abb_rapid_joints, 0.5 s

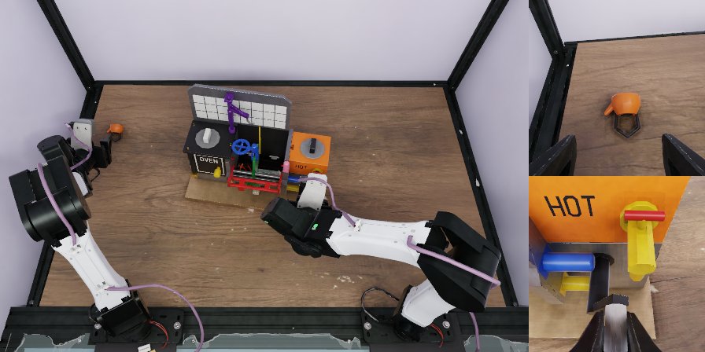R joints 58 90 49 -22 49 56, 277 -86 110, 80 -14 -58, -16 -99 1, 12. L joints 29 117 55 36 32 14, 478 473 77, 92 -10 -37, -11 -99 0, 56. Camera -178 25 979, 51 -1 -86, 0 -100 1
T_ROB_R: MoveAbsJ [58.5,89.7,48.9,-22.2,49.1,56.1], vmax, fine, tool0;
T_ROB_R: g_MoveTo 12.4;
T_ROB_L: MoveAbsJ [28.6,117.0,54.8,36.4,32.2,14.2], vmax, fine, tool0;
T_ROB_L: g_MoveTo 56.4;

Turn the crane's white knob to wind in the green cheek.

T_ROB_R: MoveAbsJ [59.2,89.6,49.6,-23.3,47.3,56.7], vmax, fine, tool0;
T_ROB_R: g_MoveTo 28.2;
T_ROB_L: MoveAbsJ [26.7,124.3,55.5,45.6,30.3,12.9], vmax, fine, tool0;
T_ROB_L: g_MoveTo 46.1;
